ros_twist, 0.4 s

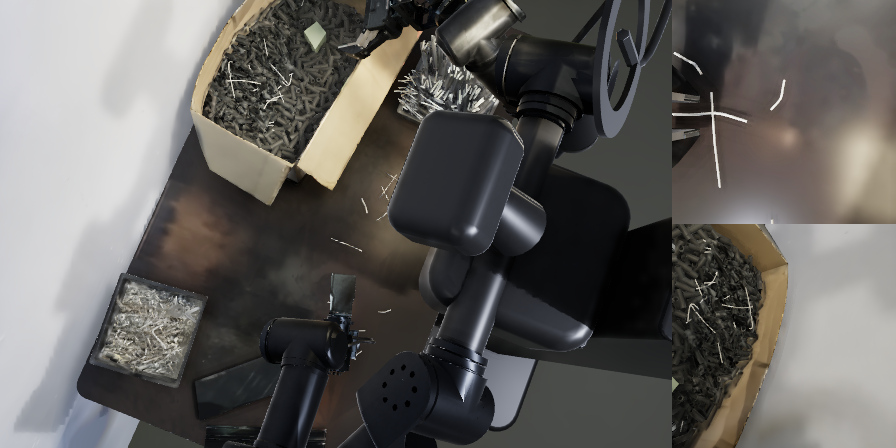R 355 -325 266, 79 23 -58, 26 -97 -2, 107. L 140 216 22, 0 0 -100, -96 -27 0, 21. Camera 151 194 1356, 6 -15 -99, -93 -38 0

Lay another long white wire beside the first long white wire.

right_twist: {linear: {x: 0.000, y: 0.000, z: 0.000}, angular: {x: 0.00, y: 0.00, z: 0.00}}
right_gripper: {position: 0.107}
left_twist: {linear: {x: -0.001, y: -0.001, z: -0.015}, angular: {x: 0.00, y: 0.00, z: -0.01}}
left_gripper: {position: 0.010}
